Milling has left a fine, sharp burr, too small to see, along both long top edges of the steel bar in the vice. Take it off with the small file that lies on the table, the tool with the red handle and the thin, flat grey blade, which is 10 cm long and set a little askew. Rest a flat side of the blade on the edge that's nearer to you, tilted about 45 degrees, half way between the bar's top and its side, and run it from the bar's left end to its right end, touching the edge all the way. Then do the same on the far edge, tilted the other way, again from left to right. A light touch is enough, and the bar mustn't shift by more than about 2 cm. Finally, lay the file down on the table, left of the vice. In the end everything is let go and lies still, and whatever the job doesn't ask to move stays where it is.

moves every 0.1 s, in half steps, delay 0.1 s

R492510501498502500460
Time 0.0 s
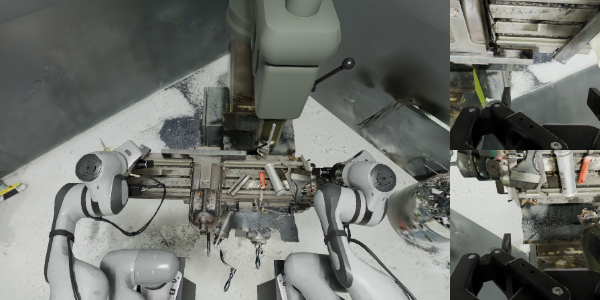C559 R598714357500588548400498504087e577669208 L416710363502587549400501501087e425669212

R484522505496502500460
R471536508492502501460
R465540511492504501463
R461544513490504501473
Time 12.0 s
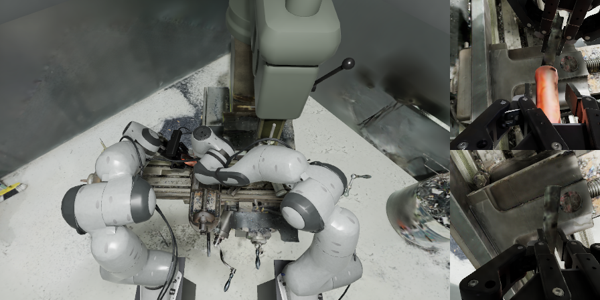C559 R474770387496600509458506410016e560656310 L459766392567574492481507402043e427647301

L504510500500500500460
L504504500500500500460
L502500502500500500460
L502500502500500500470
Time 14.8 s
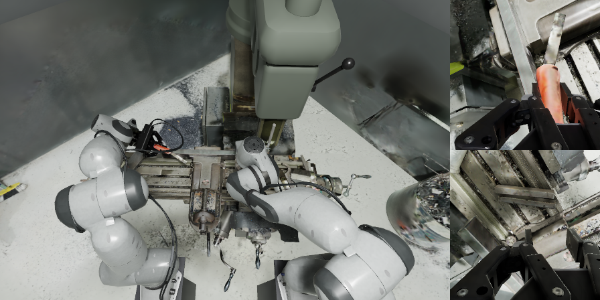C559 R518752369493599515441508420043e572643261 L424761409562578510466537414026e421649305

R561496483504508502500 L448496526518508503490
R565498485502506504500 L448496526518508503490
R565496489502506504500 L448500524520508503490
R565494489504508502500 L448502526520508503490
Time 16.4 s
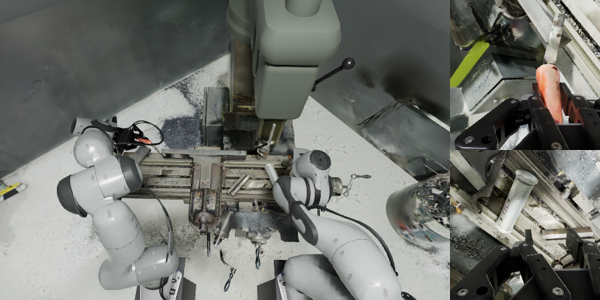C559 R564748362491597524425509434043e579650233 L398767426560575527451561438026e413658319

R518500499 L500502504
R520500498 L500504504
R516500497 L500506504
R510500497 L500504504
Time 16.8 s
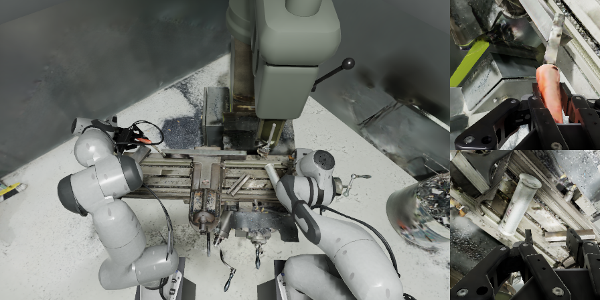C559 R568748362491597524425509434043e579650233 L398768427560575527451561438026e413658319

R512500497 L500504506
R514498497 L500504506
R514498497 L500504506
R506500498 L500502504
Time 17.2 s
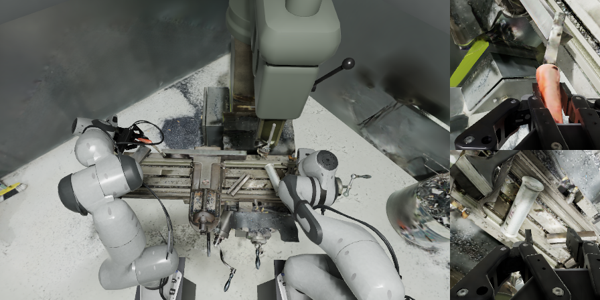C559 R570748362491597524425509434043e579650233 L398768427560575527451561438026e412659320

hold
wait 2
L504502502502500502490
L506502502
L514502499502498502490
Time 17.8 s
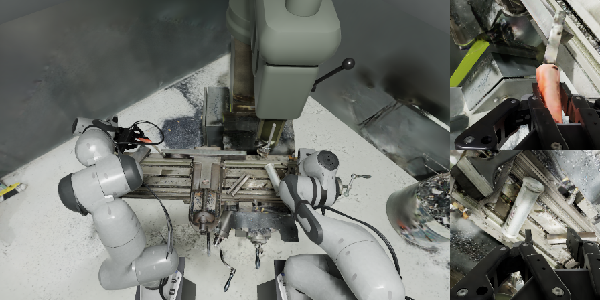C559 R570748362491597523425509434043e579650232 L398769428560575528451561438026e413659320

L520500498
L534498497502498502490
L540498497
L552498496
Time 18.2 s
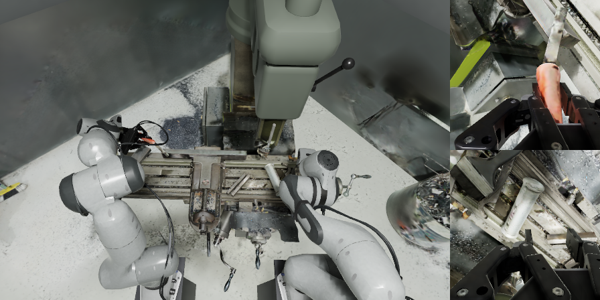C559 R570748362491597523425509434043e579650232 L403769428559576529451562439026e415658319

L557498494502498502490
L563500495
L567500493
L567500495
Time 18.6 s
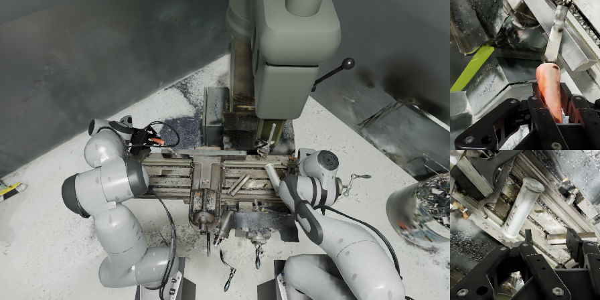C559 R570748362491597523425509434043e579650232 L416769428558576530451562439026e419655316

L565498495500498502490
L565498495
L565498495502496502490
L565498495
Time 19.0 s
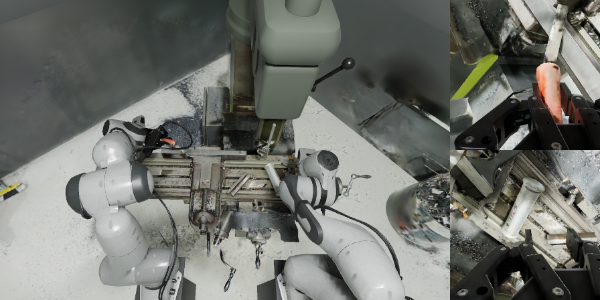C559 R570748362491597523425509434043e579650232 L430769427557576531451562439026e423653313

L565500493
L567498495
L562498497502498502490
L565498495
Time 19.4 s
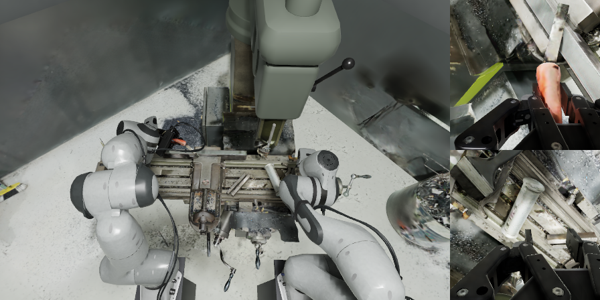C559 R570748362491597523425509434043e579650232 L444769427556576532451562439026e427652312

L567500495
L565500495500498502490
L562498497
L565500495502498502490
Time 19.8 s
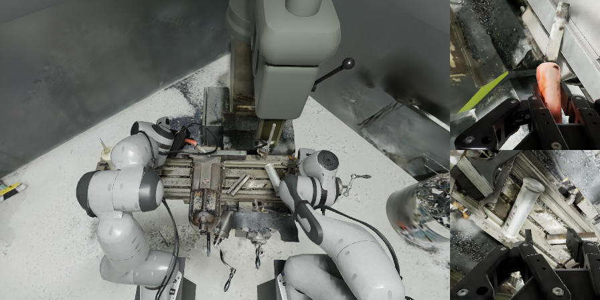C559 R570748362491597523425509434043e579650232 L458769427555577533451562438026e431651311

L564498497502498502490
L562500497502496502490
L564500497
L564502497502498502490
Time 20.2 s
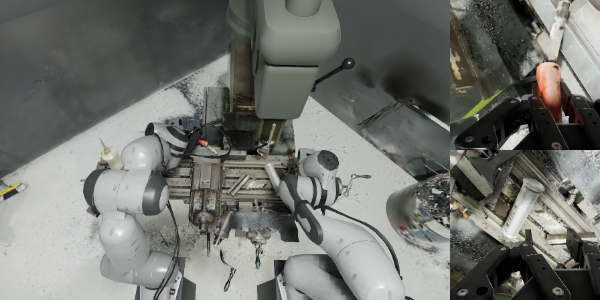C559 R570748362491597523425509434043e579650232 L472769426554577535451562438026e435651310

L562500499
L564498501502498502490
L564500499
L564502499502498502490
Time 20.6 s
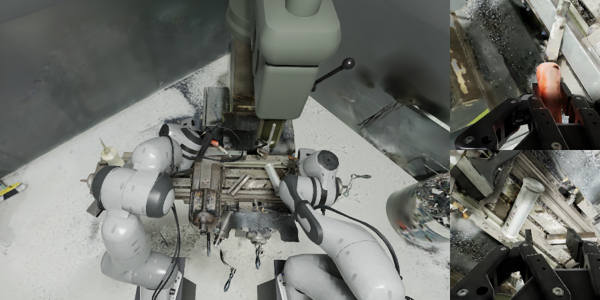C559 R570748362491597523425509434043e579650232 L486769426552577536451562439026e439652311

L564502499
L564500501500498502490
L558500500
L534500501502498502490
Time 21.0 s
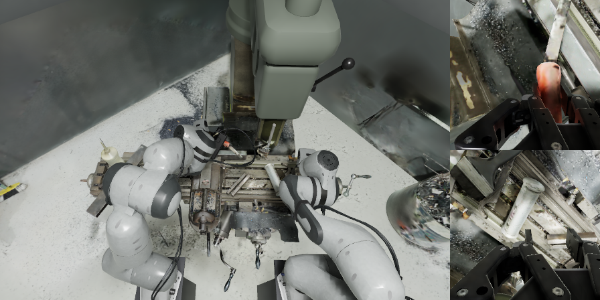C559 R570748362491597523425509434043e579650232 L500769425552577537451562438026e443654313

L528500500
L530500500
L534500501
L518502499500498502490
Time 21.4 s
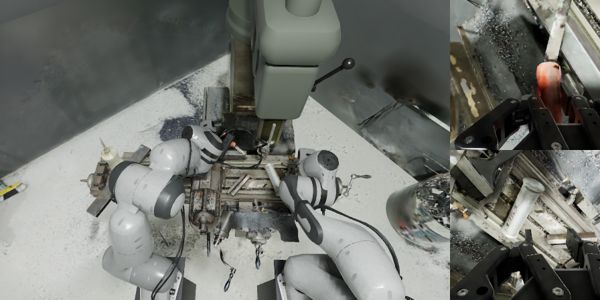C559 R570748362491597523425509434043e579650232 L507769425551577538451562439026e446655314

L514500499
L516498499
L516500501502500502490
L512500501
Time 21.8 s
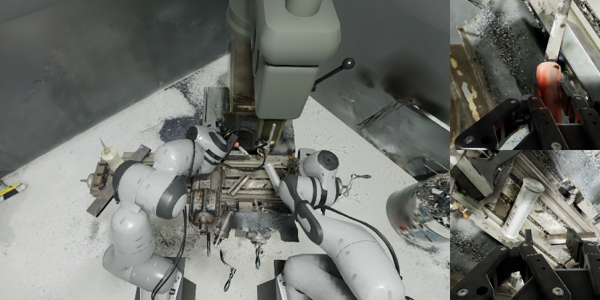C559 R570748362491597523425509434043e579650232 L511769425550577538452562438026e448656314

L510500499
L512500501
L512500501
L508500501
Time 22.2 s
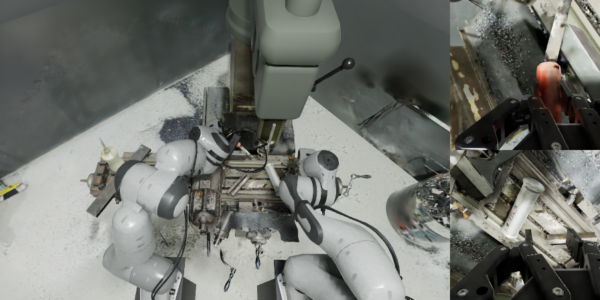C559 R570748362491597523425509434043e579650232 L513769425550577539451562438026e448656314

hold
hold
hold
hold
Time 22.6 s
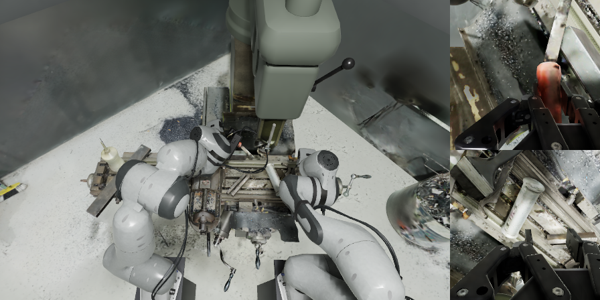C559 R570748362491597523425509434043e579650232 L514769425550578539451562439026e449657315

L494490496
L490480493
L473476490494494502490
L457480491488488503490
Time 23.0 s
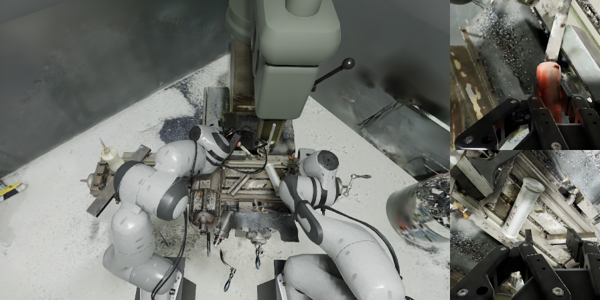C559 R570748362491597523425509434043e579650232 L512767425549578539452562438026e448655313

L440486492482484503490
L436488493480480502490
L434492493478480502490
L438494493480480502490
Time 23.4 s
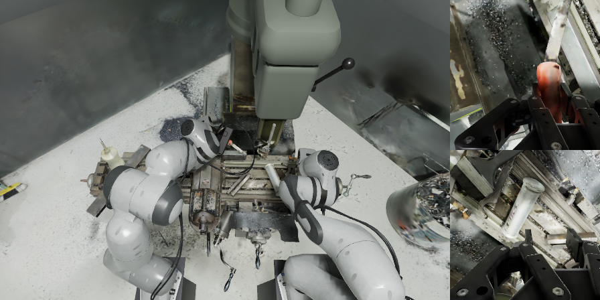C559 R570748362491597523425509434043e579650232 L500764424543583535461552424026e445652308

L436496493480480502490
L434496493480480502490
L436496493478482502490
L436496495478482502490
